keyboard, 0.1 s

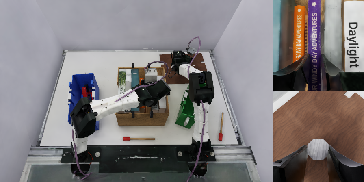R 343 901 755, 60 46 66, 74 1 -68, 32. L 66 774 463, 1 58 81, 100 -3 1, 22. Camera 944, 0 86 51, 100 0 0

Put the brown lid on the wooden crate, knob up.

R> x32 L> x22
